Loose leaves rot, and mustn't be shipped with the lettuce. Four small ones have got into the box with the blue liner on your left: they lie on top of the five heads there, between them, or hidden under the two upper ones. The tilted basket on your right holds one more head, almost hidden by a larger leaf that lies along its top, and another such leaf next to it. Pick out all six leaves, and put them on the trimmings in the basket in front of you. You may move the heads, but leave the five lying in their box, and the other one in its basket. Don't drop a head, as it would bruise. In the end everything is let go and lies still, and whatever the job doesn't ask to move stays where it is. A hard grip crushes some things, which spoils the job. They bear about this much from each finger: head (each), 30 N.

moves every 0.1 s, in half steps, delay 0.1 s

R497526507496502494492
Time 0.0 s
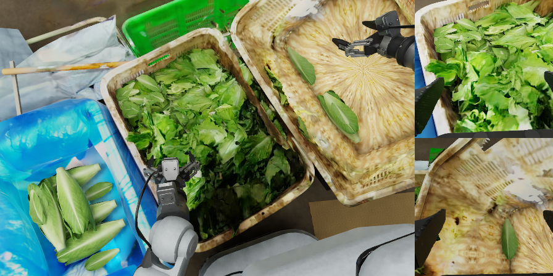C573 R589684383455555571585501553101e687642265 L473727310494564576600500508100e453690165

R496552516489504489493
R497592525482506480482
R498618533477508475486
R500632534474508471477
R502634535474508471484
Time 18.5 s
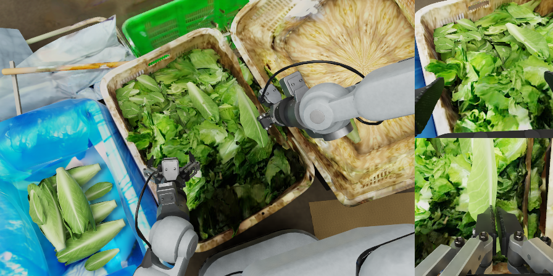C573 R531716330476593526585507552007e618582308 L473727310494564576600500508100e453690165

R450620486481498493494
R466626494482500491494e453624564
R470628495482500491494e470640557
R472614496483502494494
R474596497485500494494
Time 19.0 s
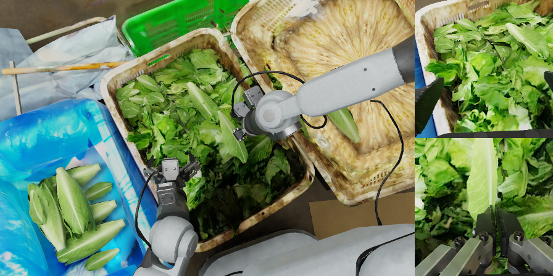C573 R520749326483598509585510552007e604612325 L473727310494564576600500508100e453690165

R480570501491500497494e491590518
R488554504493502497494e512586515
R491530495494502500534
R496510499498500499534
R500502500500500500526
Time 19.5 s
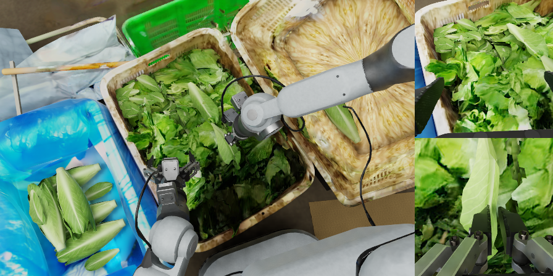C573 R517760326485599503585511552022e601626328 L473727310494564576600500508100e453690165

R497500501500500500508
hold
hold
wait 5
R504478501504500501500 L476488512496494499500
R505454504507500503500 L454476526494490498500
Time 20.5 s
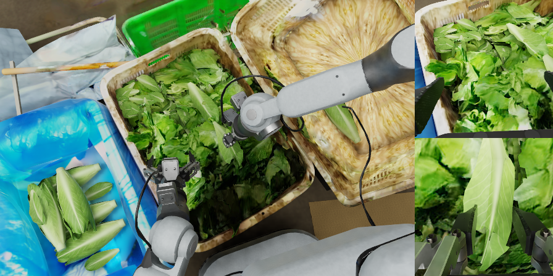C573 R517759326486599504585510552039e604625328 L472728309494566574600499509100e450689169

R506416507513502505500e562476495 L417448550494482498500e424484585
R510392508517502506500e577474493 L397440560490478498500e381446614
R518386509515500510500 L381428569489478502500
R530386516518498509500 L385428568489476500500
R549398529519500507500 L376432548487472500500e429430593
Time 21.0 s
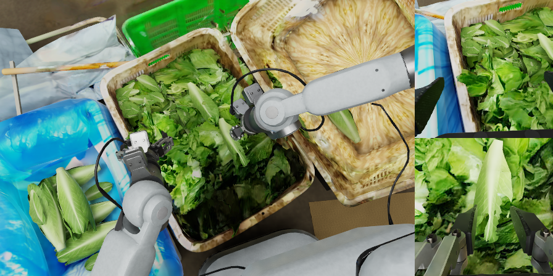C573 R522735330481597518585507552039e619618325 L449715322484575565596497528100e434681186

R557408530519500507500e605474464 L369438524484468498500e439422573
R559428531515500506500e601492465 L378456472482480496500
R550442521511500506500 L399474428481494493500
R536456518509500503500 L417498390481496495500e468276403
R527468514507500503500 L437512376482496496500
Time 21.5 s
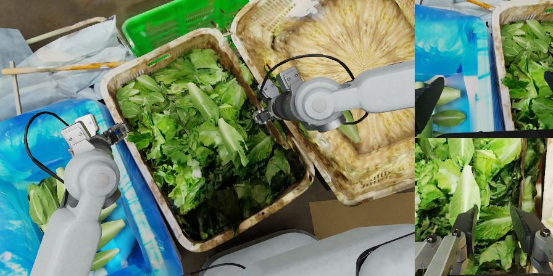C573 R534718337477593529585505552039e638612318 L426707315481584551591496541100e424655190

R515484506 L450522366480500497500
R506494500 L446528352475502497500e572250478
L443528349478498496500
Re508514501 L453524363483498494500
Re508516501 L459520380485498494500
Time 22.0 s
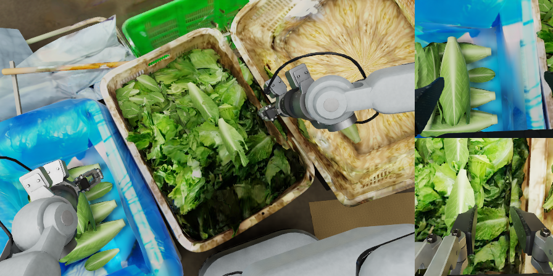C573 R537715339476592531585504552039e643611316 L414711283487592538591496541100e433595179

L461516394485496494500
L470510420489496496500e533450508
L475508442493498497500e526458516
L487506467
L492504486
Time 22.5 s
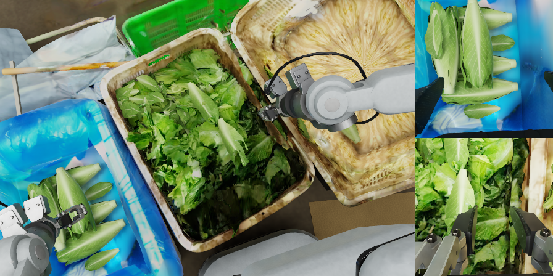C573 R537715338476592531585504552039e644613316 L407714263491595529591496542100e442582178

hold
hold
hold
hold
L474506505494500498486
L449512511489502496486
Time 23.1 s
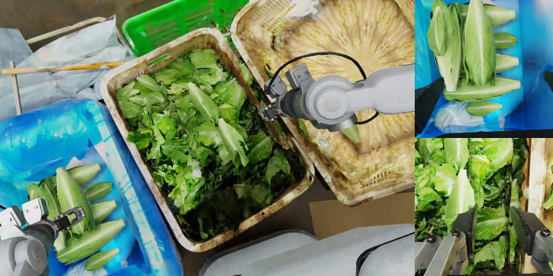C573 R537715338476592531585504552039e644613316 L406715262491596527591496542099e441583180

L408520523484502492465
L384524530478502490472e436544591
L372534535476502491460e446526651
L376548530472504490467
L408570517481502495477
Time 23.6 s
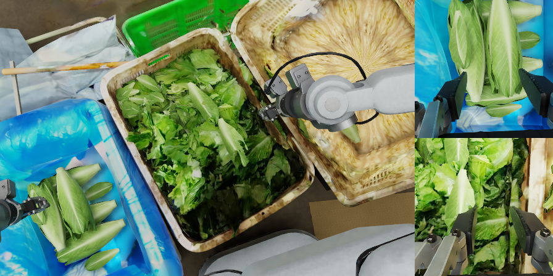C573 R537715338476592531585504552039e644613316 L384721269502599510592494540049e430591199

L436582510491500501490e478548605
L477574504e490532573
L488554498
L498526499
L500508500e501500513
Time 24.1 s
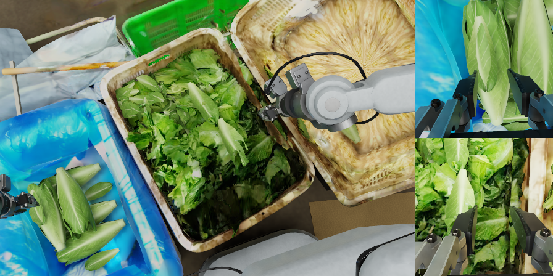C573 R537715338476592531585504552039e644613316 L374737271504600504592495539032e425599223

Le505494510
hold
hold
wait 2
L501520503500496500500
L500540504500492500500
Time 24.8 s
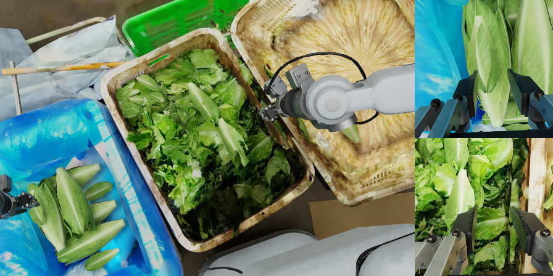C573 R537715338476592531585504552039e644613316 L374738271503600504591495540032e426600225

L502546501e501520543
L500542500e505516549
L498532495
L500528496
L499516502499500502468
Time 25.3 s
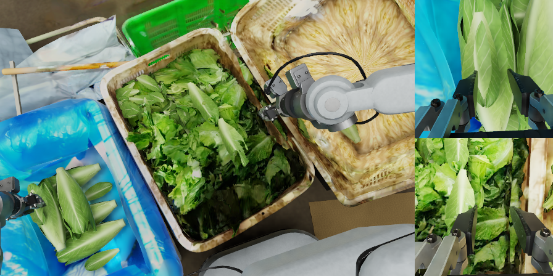C573 R537715338476592531585504552039e644613316 L374747272503600504590495543032e425604232

L499506502499500502468e504500517
L502500501500500500479e505496515
L503502497500500500494
L501502496500500500495
L501502496
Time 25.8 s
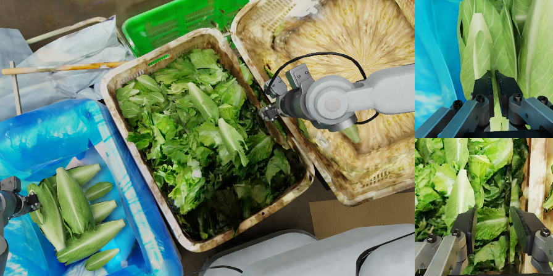C573 R537715338476592531585504552039e644613316 L373748272502600504590496543005e426604234

hold
L503478499
L504454500
L510418508
L519398513e544418508
L524402515e552420520
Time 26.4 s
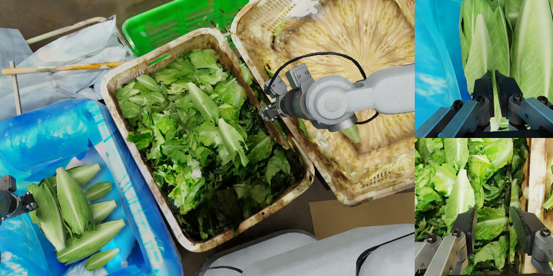C573 R537715338476592531585504552039e644613316 L376738272503600504590495543005e429597232

L524416509
L520442503
L516456508
L509478505e526480527
L503490503e519490529
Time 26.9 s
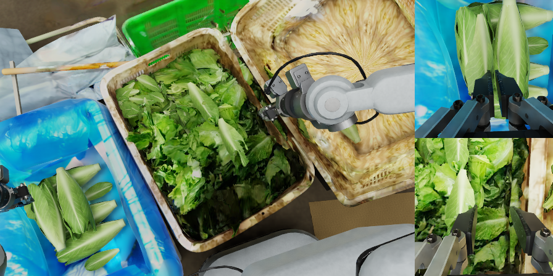C573 R537715338476592531585504552039e644613316 L381721274503600504590495543005e437584233

L496500494
hold
hold
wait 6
L520492520500502500496
L541484539500506500496
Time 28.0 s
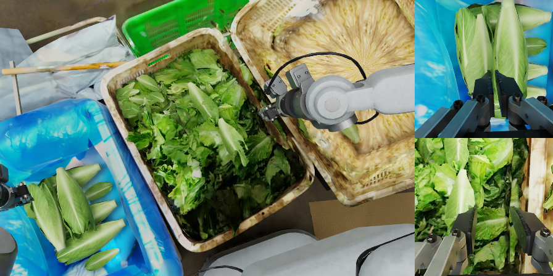C573 R537715338476592531585504552039e644613316 L381721275502600504590496543005e441582238

L575480568501510498496
L595480582501512498496e560468557
L610486590501514498496e569470566
L610496582498514499496
L612504578498514499496
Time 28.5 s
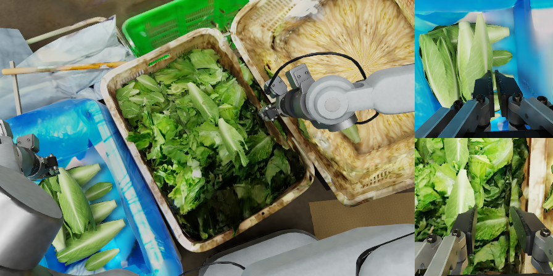C573 R537715338476592531585504552039e644613316 L403716295503600505594496534005e453576249

L614504579500514500496
L614504579500514500496
L613504580498514499496
L613508580498514499496e521506525
L610512582500514500496e506512519
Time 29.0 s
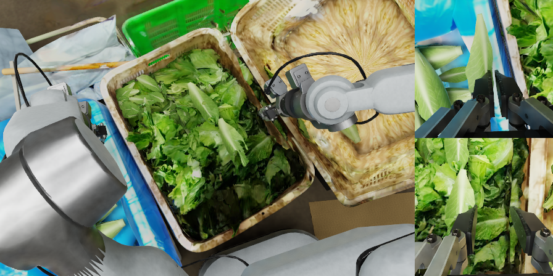C573 R537715338476592531585504552039e644613316 L428716314503600504597496525005e465575259

L610530584501514496496
L603550579501516498496
L586580566500516500496e477568549
L575600556500514500496e455586545
L566616546501512496496
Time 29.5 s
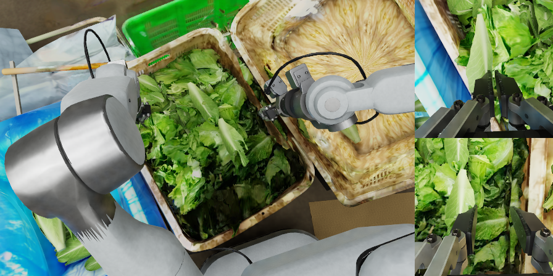C573 R537715338476592531585504552039e644613316 L451729333503600504599497512005e465585270

L557622541501514498496
L542610531498512499496e471606538
L537598527498510499496e461602524
L530570524
L523552517501504498496
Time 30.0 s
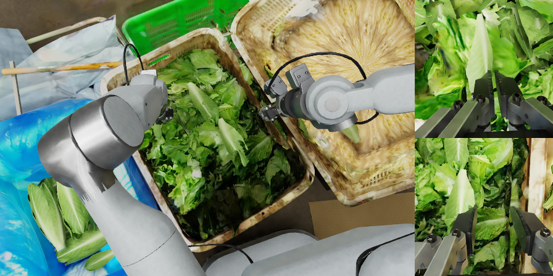C573 R537715338476592531585504552039e644613316 L463756342504600504600496503004e459608280

L508524514502502501531e489530502
L505508504500502500532e485516494
L501498503501500498525
L502498501500500500508
hold
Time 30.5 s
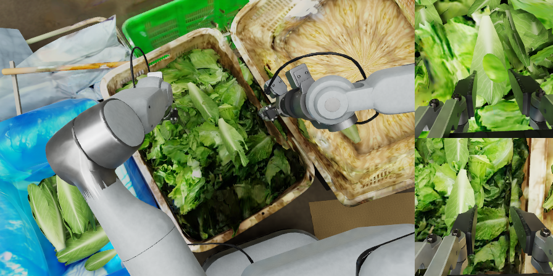C573 R537715338476592531585504552039e644613316 L465760344504600504600496501034e458615281

hold
hold
hold
hold
hold
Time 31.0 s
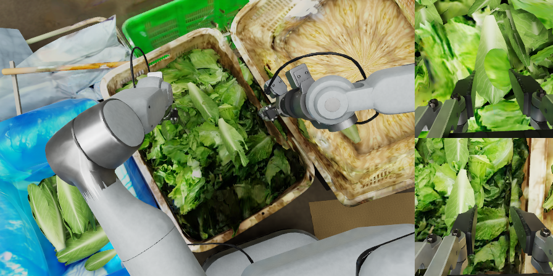C573 R537715338476592531585504552039e644613316 L465760344504600504600496501035e457614281

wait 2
L492476488501506498500
L486454475499512497500
L471422457497516497500
L470404444495522496500
L462394435495524496500
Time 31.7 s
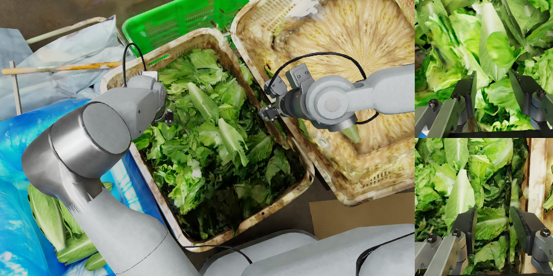C573 R537715338476592531585504552039e644613316 L461747336507600501599493488035e454603273

L464396431495526496500
L457410420495526496500e502410432
L452422412496528494500e513416437
L438444396494528498500
L437460389495526496500
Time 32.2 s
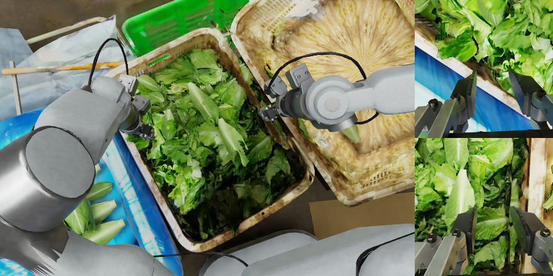C573 R537715338476592531585504552039e644613316 L451727318510599495593489464035e451584258

L441482384493524495500
L441492384495522496500e495472451
L441498382496524494500e496476454
L435500377493524495500
L438502381493522495500
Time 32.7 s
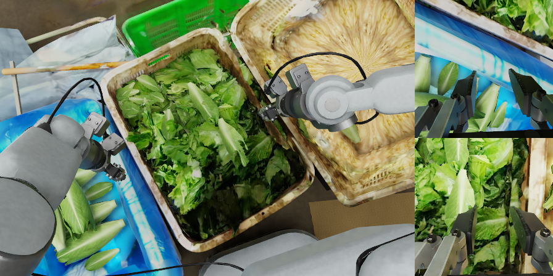C573 R537715338476592531585504552039e644613316 L436723290511599488580484443035e448577242

L439500383493522495500
L441508384493524495500
L443518385495524496500e471510446
L450540388493526495500e460526457
L458560395494526493500
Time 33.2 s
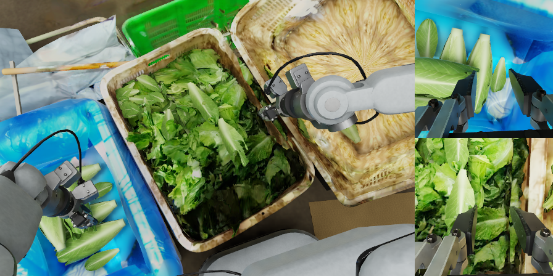C573 R537715338476592531585504552039e644613316 L420727258510597479561477424035e440579230

L464582408494524493500
L469596412493524495500
L481606425495520496500
L489610432495518496500
L499602451495510496500
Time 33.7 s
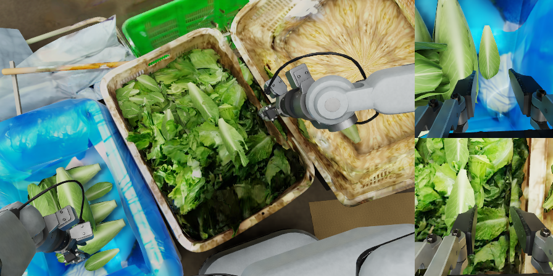C573 R537715338476592531585504552039e644613316 L413748241509596474544473414035e431592229

L504592465
L503570480e473560492
L504552482e480544490
L503526493
L500508496
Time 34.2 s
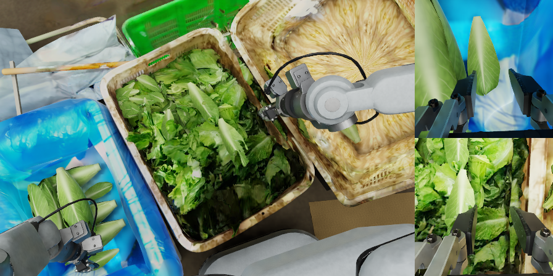C573 R537715338476592531585504552039e644613316 L414766234509596472541471414035e424607230

hold
hold
hold
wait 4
L501506498
L501512496
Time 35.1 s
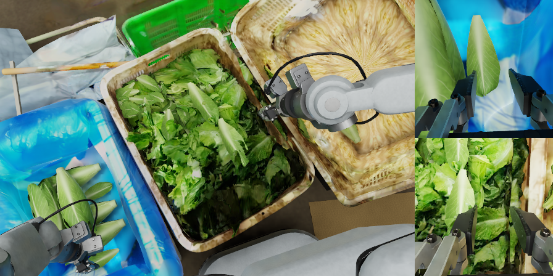C573 R537715338476592531585504552039e644613316 L414766234509596472541471414035e423608230

L503516497
L503516497500498500500
L503514497
L503514499
L503512499
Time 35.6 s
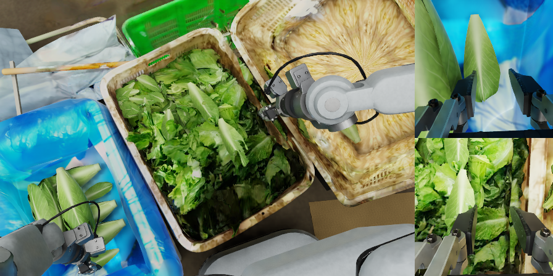C573 R537715338476592531585504553039e644613316 L414770233509596472542471414035e422611230

L503514499
L501514498
L501514496
L501514496
L503516497
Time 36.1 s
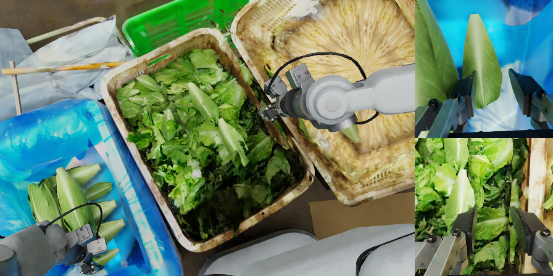C573 R537715338476592531585504553039e644613316 L415774232510596472542471414035e422614231

L500510500
L500500500
L500500500
hold
L500500500
L500498500
L500496500
L500496500
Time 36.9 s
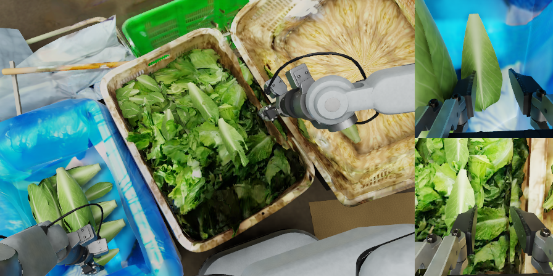C573 R537715338476592531585504553039e644613316 L415774232510596472542471414035e422615231

L500498500500500500465
L502498501500500500465
L502498501500500500477
hold
hold
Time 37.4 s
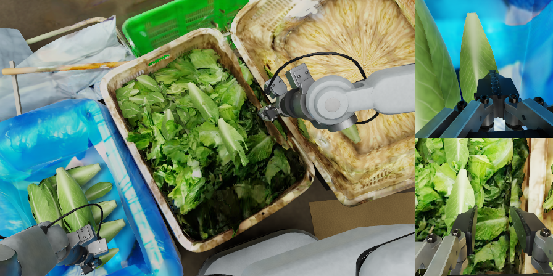C573 R537715338476592531585504553039e644613316 L415774232509596472542471414000e422614231

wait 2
L498478506
L494454511
L491426518
L490410522
L489412524
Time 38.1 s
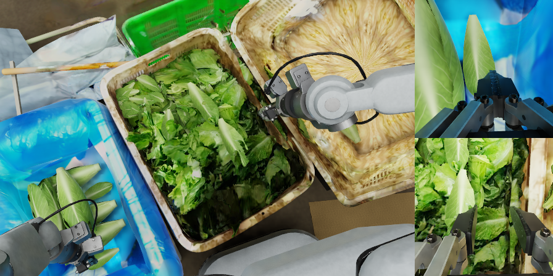C573 R537715338476592531585504553039e644613316 L414763234509595472542470414000e424606229

L490420520
L495442513
L497456509
L499478504
L499492502e499498491
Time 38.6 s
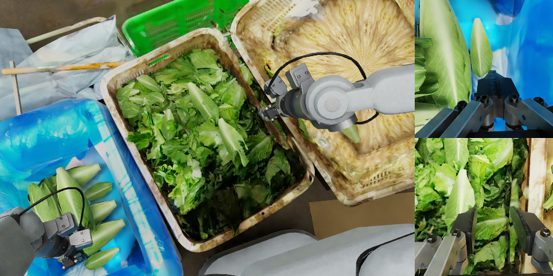C573 R537715338476592531585504553039e644613316 L412747238509596472542471414000e429593227

Le497504490
hold
hold
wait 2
L509518503502504501531
L515536506504506501531
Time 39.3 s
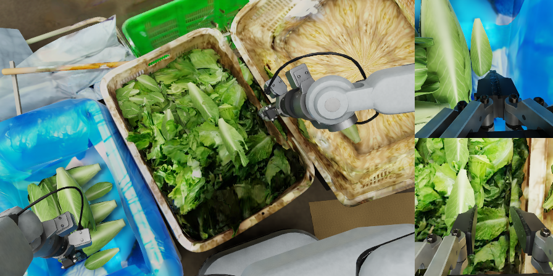C573 R537715338476592531585504553039e644613316 L412747238509596473542471414003e429594227

L522562493503504499525
L517578483501500498508
L511574481
L506566485
L502550490
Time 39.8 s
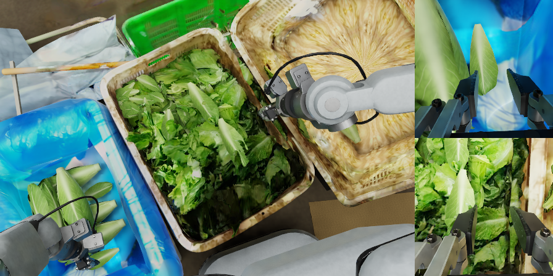C573 R537715338476592531585504553039e644613316 L416763237509596474540473412031e424604228

L502536490
L500518496
L499508497
hold
hold
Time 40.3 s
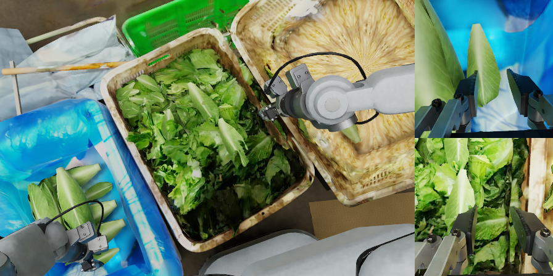C573 R537715338476592531585504553039e644613316 L416769235509596474540473413031e422610228

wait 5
L500506500
L501510498
L501510496
L500510496
L500512496
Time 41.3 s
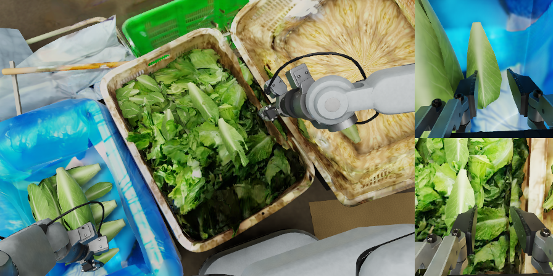C573 R537715338476592531585504553039e644613316 L416771235508596474540473413031e422611229

L501512496502500501500
L501512496
L504512495
L503510497
L501510498
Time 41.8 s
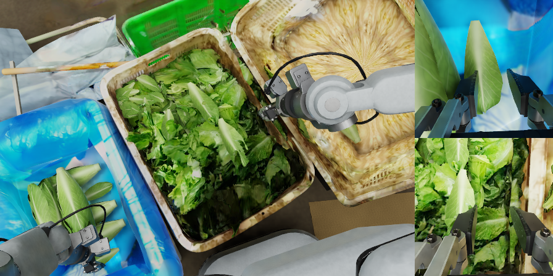C573 R537715338476592531585504553039e644613316 L416774234508596475540474412031e421614228

L499514497
L500500500
L500500500
hold
hold
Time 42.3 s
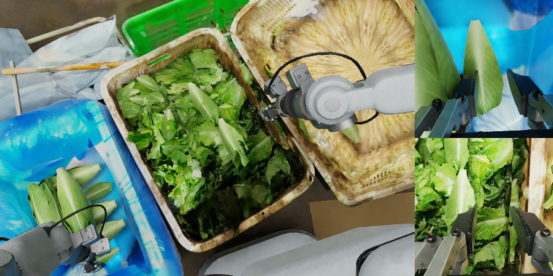C573 R537715338476592531585504553039e644613316 L416775234508596475540474412031e421614228

hold
L500502500506500502500
L500502500511500506500
L503502499512498507500
L503502499511498506500
L503502499505500504489
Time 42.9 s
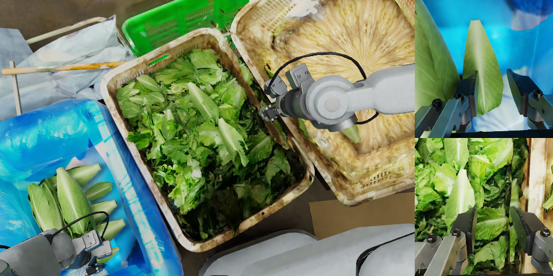C573 R537715338476592531585504553039e644613316 L416775234505598481541481411031e421613226

L503502499502500501489
L501502496500500500483
L504502495500500500487
L504502495500500500480
L503502497501498498484
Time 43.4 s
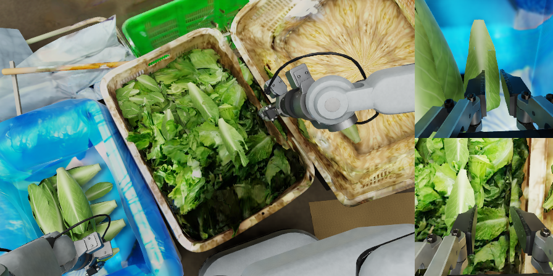C573 R537715338476592531585504553039e644613316 L416775234503598483541483410012e421613225

L503500497501500498494
L501500498500500500495
L501500498498500499495
L501500498498500499495
L499476504
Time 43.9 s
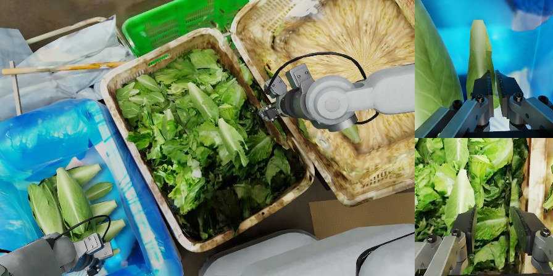C573 R537715338476592531585504553039e644613316 L416776234504598483541483411006e421612224

L498454506
L494424517
L493404519
L489408524
L490422522
